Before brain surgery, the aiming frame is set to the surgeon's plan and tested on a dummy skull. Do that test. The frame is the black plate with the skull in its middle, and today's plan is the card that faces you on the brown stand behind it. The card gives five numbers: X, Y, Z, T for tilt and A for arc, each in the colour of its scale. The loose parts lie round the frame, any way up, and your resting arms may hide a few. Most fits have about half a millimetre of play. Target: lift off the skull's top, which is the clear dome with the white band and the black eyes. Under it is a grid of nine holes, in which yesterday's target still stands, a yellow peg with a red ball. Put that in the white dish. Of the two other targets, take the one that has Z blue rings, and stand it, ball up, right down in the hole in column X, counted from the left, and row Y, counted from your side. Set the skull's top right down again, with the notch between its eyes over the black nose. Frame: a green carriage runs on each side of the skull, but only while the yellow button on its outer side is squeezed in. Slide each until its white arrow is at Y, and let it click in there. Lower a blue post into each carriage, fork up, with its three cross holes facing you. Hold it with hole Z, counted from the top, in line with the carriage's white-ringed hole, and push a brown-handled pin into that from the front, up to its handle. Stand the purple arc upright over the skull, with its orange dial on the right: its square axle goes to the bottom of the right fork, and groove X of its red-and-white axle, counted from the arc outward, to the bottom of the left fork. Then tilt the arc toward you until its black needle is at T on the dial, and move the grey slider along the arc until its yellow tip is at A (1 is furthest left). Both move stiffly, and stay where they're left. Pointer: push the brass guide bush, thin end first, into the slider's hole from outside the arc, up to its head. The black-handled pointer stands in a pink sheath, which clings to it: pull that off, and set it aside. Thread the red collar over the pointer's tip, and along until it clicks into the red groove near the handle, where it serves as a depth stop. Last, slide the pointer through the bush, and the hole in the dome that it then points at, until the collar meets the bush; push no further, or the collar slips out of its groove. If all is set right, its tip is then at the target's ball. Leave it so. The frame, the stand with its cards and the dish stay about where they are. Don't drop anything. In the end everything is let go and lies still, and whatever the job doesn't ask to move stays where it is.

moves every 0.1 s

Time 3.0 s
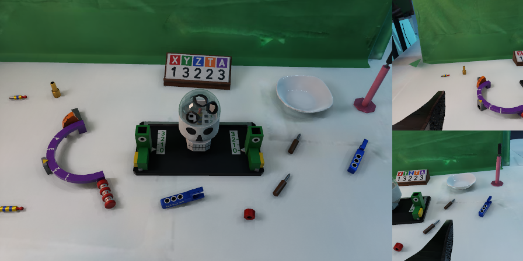C548 R580595294497520598599510501100 L431584295497512599600509502100

L504492504497502499500
L508484509493505499500
L516474521488509499500
L522468530485511498500
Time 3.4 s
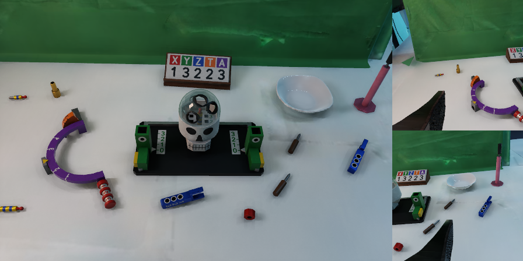C548 R580595294497520598599510501100 L434578299503521598600508495100

L524472535485510498500
L524479535486509498500
L523485534486508499500
L525490534487507499500
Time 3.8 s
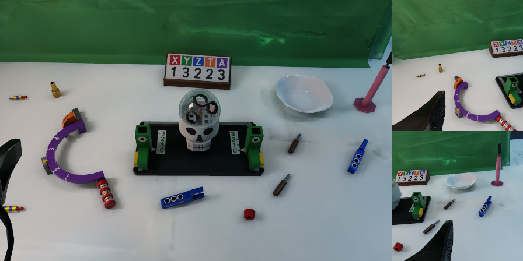C548 R580595294497520598599510501100 L442571310514536592598506483100

L526494535488507500500
L526496535489507500500
L527500535489506500500
L529503535489506500500
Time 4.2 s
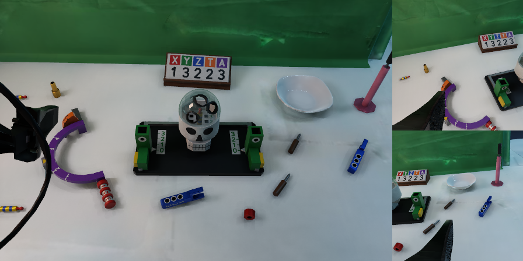C548 R580595294497520598599510501100 L449569321519546587597505476100

L530505534490506500500
L530508532490506501500
L531511531491506501500
L532512530491505501500
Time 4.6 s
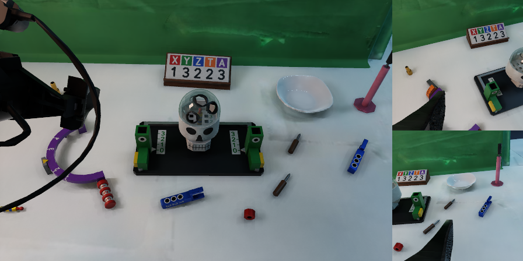C548 R580595294497520598599510501100 L460572333524557579595503468100

L532516529491505502500
L533517527491505501500
L532518526492505502500
L533520524492505502500
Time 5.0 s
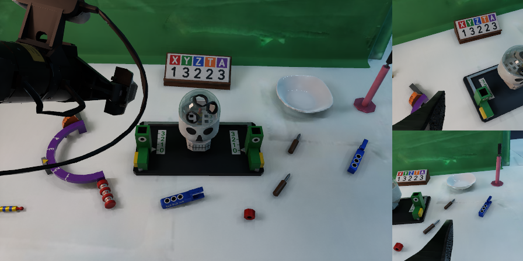C548 R580595294497520598599510501100 L470578342527565571593502463100

L533522522492504502500
L533523521492504502500
L533525519492504502500
L533527518493504502500
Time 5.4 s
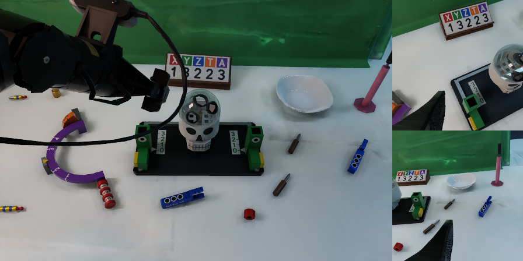C548 R580595294497520598599510501100 L481586349529571564591501458100

L532528516493504502500
L532529514493504503500
L532530512493504503500
L530529510494503503500
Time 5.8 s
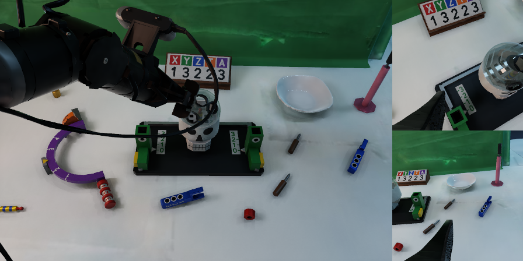C548 R580595294497520598599510501100 L491596354529577557589501454100

L522521507496502502500
L518518505496502501500
L516515504497501501500
L516515503497502501500
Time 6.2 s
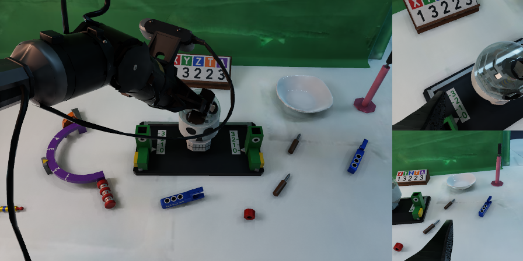C548 R580595294497520598599510501100 L496602356529579554588501452100

L514514502497501501500
L512512502497501501500
L510510501
L509509501
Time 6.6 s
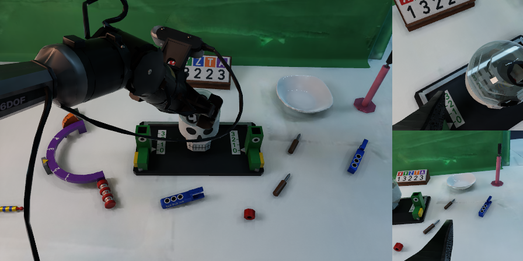C548 R580595294496520598599510501100 L499605357528581551587500451100

L509509501498501501500
L509508501
L509507501
L507506500
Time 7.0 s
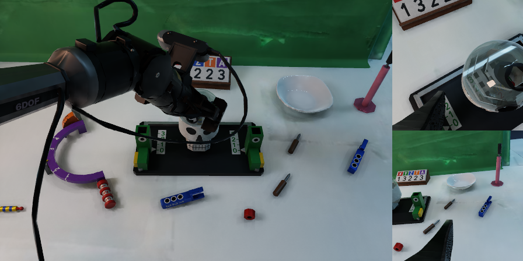C548 R580595294496520598599510501100 L501608357528582550587501450100

L505504500
L504502500
L503501500
L503501500
L503501500
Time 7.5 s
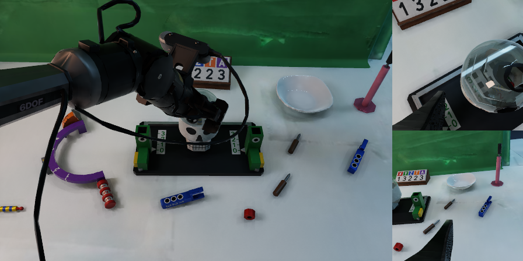C548 R580595294496520598599510501100 L502608357528582550587501450100

L503501500
L502501500
hold
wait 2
L502507504
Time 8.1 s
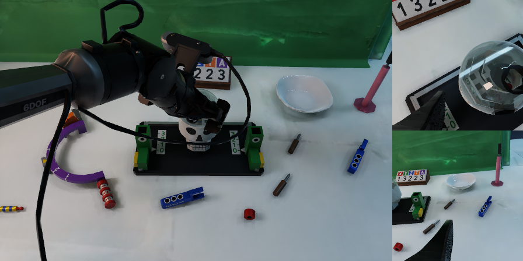C548 R580595294496520598599510501100 L502608357528582550587500450100

L505514509
L506520513
L507521515
L507517515
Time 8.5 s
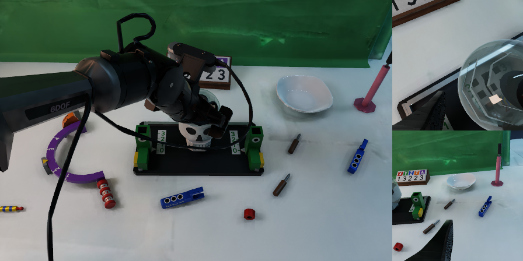C548 R580595294496520598599510501100 L504616360527583548587501450100

L506514514
L504509512
L502506510
L500502508
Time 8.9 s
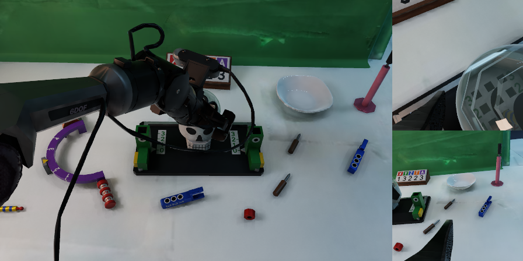C548 R580595294496520598599510501100 L506620362528583548586501450100

L499499506
L499497505
L499497504
L499497504
L498498504
L499498503501499499468
